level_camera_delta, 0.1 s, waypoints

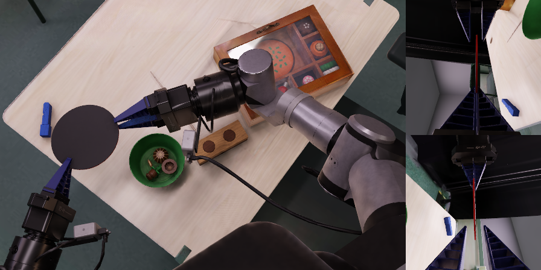R -161 947 286, -94 9 -34, -14 -98 11, 30. L -259 950 207, 31 7 95, 13 98 -12, 3. Camera 1105, 0 96 27, 100 0 0

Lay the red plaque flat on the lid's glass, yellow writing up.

R496501499500500500500 L500500500500501501497
